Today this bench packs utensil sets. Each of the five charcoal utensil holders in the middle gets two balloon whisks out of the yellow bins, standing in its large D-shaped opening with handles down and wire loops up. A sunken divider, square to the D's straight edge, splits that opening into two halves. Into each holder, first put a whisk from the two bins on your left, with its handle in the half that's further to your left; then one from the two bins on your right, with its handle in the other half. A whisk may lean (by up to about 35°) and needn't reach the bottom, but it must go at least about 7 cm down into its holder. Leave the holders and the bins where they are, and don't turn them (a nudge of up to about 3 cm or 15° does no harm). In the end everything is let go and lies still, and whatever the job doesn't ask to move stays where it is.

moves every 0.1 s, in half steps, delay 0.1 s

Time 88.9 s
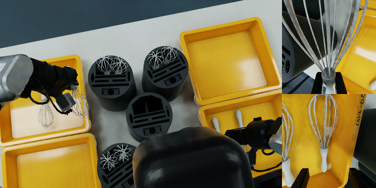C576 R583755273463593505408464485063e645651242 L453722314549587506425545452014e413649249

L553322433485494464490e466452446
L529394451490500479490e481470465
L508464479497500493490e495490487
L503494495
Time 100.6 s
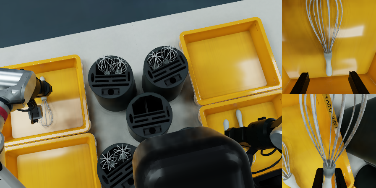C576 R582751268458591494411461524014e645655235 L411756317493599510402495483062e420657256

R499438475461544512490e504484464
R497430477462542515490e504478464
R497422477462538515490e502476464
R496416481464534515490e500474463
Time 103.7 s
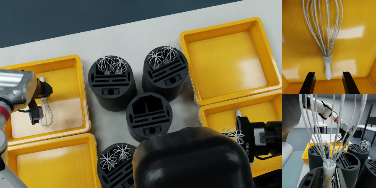C576 R556691265401510496496500600014e638667208 L411759316493599509402495483042e421659257

R498528502 L500514502
R498528502e502502509 L500514502
R498528502e502502511 L500514502
R500528500 L501514504
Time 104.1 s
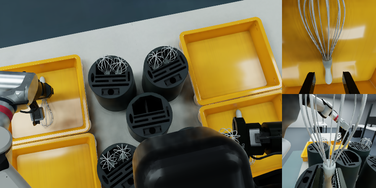C576 R556696265401509496496500600014e637669209 L411762316493599509402495483042e423662257

R500528500 L501514504
R498528502 L502514502
R498528502 L500514502
R498528500 L500514502
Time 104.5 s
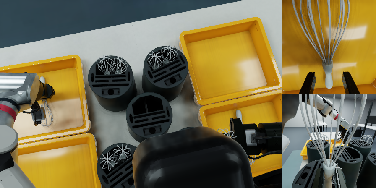C576 R556702266401510496496500600014e637671211 L411765316493599509402495483042e425665258

R498528500 L501514504
R498528500 L501514504
R498528500e501506513 L502514502
R498528500e501504513 L500514502502498500495
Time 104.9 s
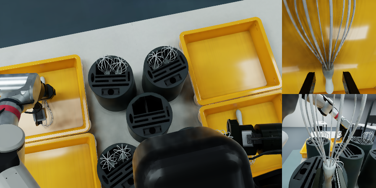C576 R555707265401509497496500600014e636674211 L411768316493599509402495483042e428668258

R498528502 L500514502502498500495
R498522502500500500514 L500510502500500500487
R498516500500500500506 L502508502500500500489
R500510500 L502506502500500498488
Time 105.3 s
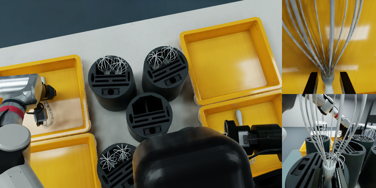C576 R555712266400509497497500600022e635676213 L411771317493599510402494482028e430671259

R500508500 L500504502500500498492
R500506500500500500540 L500502502500498500476
R500504500500500500540 L502500500500500500479
R500502500500500498530e505494505 L502500500500500500487
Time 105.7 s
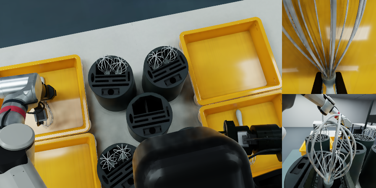C576 R555713266400509497497500600043e635676213 L411771317493599510402495482014e431672259

R500502500500500498511e505494505 L502500500500500500487
L502500502500500500487
hold
hold
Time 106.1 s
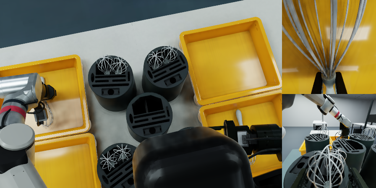C576 R555713266401510497497500600063e635676214 L411771317493599509402495482014e431672259

hold
R504490499 L502488500
R506478499 L502476500
R510472502 L497468504
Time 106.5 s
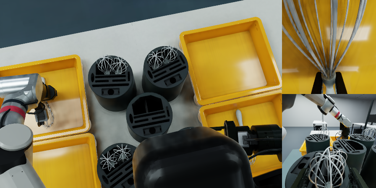C576 R555712265401510497497500600063e636675214 L412771316494599509402495482014e430670259

R510472502 L495464505
R510474502 L495466503
R508474502 L495466503
R508472500 L495468503
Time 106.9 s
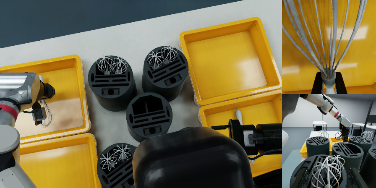C576 R557706266401510497497500600063e638671213 L411764316493599509402495482014e425664258

R510472500 L497468504
R506484501e509482504 L496478501
R502496500e507490508 L495490503
L496496501
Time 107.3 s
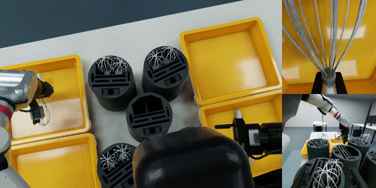C576 R558702266401510497497500600063e639668212 L411760316493599509402495483014e422661257

L498496502
hold
L498496502
L498496502
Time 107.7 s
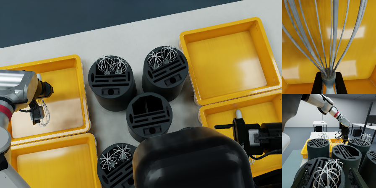C576 R558702266401510497497500600063e639667212 L411760316494599509402495483014e422661257

L495496503
L495496503
L497496504
L498496502
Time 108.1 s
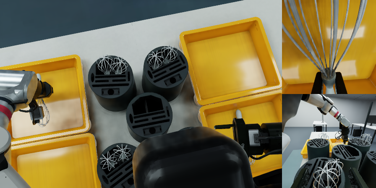C576 R558702266401510497497500600063e639667213 L411760316493599509402495483014e422661257

L498496502
L498496502
L497496504
L497496504
L497496504
L498496502
L498496502
R508502502505496497500e501498504 L500496502
R523510505516490483500e508486512 L497496504
R549518512530482463500e516472520 L497496504
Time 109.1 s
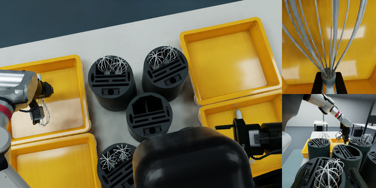C576 R560703266401515494493495600063e640665214 L411760316493599509402495483014e422661257

R572522519539474451500e519460525 L498496502
R586520530543472444500e520454531 L500496502
R593512542541472441500e518452532 L497496504
R591502546536474446500e514456530 L495496503
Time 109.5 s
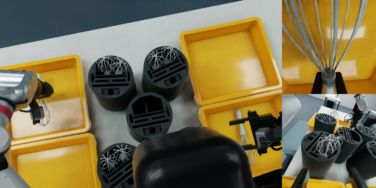C576 R577708271418555486467475591063e644658219 L411760316493599509402495483014e422661257

R573496542529480457500e509464524 L497496504
R547494528518490471500e505478513 L500496502
R520496512508496489500e501492504 L498496502
R504498503 L497496504
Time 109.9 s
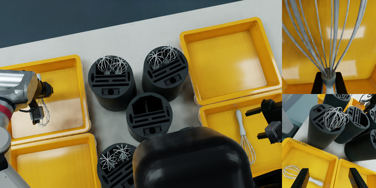C576 R587707277433573488454471584063e645652223 L411760316493599509402495483014e422661257

L497496504
L498496502
L500496502
L497496504
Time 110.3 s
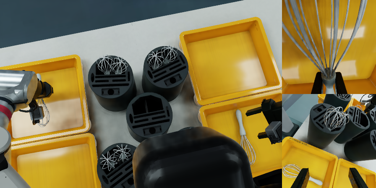C576 R587707277433573488453470583063e645652223 L411760316493599509402495483014e422661257

L497496504
L498496502
L498496502
L497496504
